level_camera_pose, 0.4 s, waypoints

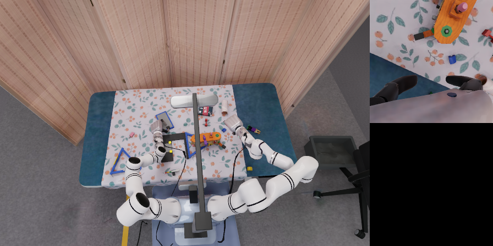R 253 1176 567, 0 100 1, -50 -1 87, 43, tips -9 93 126, -21 128 150, -26 82 95, -39 82 75, -56 86 66. L -149 1335 664, 73 57 36, -45 0 90, 34, tips 16 92 118, 38 128 141, 39 81 90, 54 82 79, 65 87 60. Camera 1359, -2 89 46, 100 2 0
R563794392500600501450499587043t500500500i500500500m500500500r500500500l500500500 L463834416573557536455500590034t500500500i500500500m500500500r500500500l500500500

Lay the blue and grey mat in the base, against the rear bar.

R563794392500600501450499587050t500501499 L465835417574557537456500590000t498503494i500491498
